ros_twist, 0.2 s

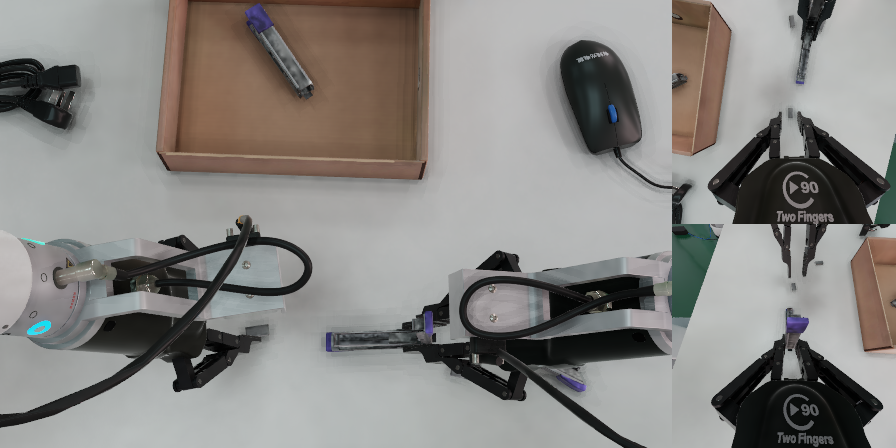R 404 -64 37, 0 67 -74, 100 0 0, 16. L 417 84 41, 6 -39 -92, -99 -14 0, 27. Camera 299 -2 847, 25 1 -97, 0 -100 -1

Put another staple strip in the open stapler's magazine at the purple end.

right_twist: {linear: {x: 0.000, y: 0.000, z: 0.000}, angular: {x: 0.00, y: 0.00, z: 0.00}}
right_gripper: {position: 0.000}
left_twist: {linear: {x: -0.001, y: -0.031, z: -0.091}, angular: {x: 0.00, y: 0.00, z: 0.09}}
left_gripper: {position: 0.028}
